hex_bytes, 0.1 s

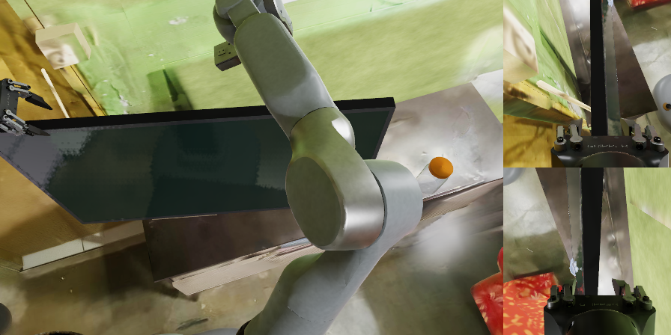R 109 696 518, 41 90 13, -7 -11 99, 58. L -440 701 467, 39 90 17, 8 15 -98, 61. Camera 1286, 0 89 45, 100 0 0

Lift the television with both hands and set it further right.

81B7F07FD80E8047EB6BA8008008008008008006A0
